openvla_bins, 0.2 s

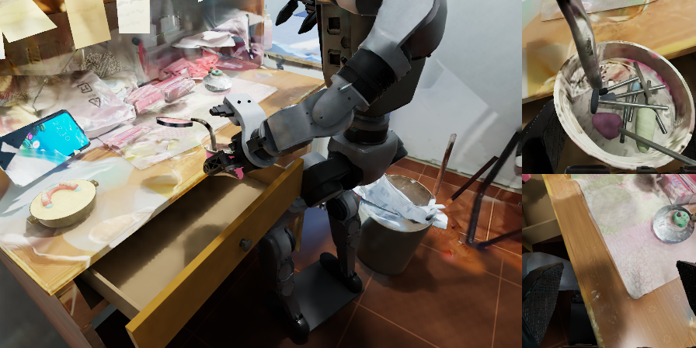R 68 -343 756, -67 74 0, -56 -51 66, 82. L -62 -20 560, -61 25 75, 72 -23 66, 68. Camera 467, 0 -79 -62

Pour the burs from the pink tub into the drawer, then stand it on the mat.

128 128 128 128 128 128 255 129 137 124 126 122 125 84
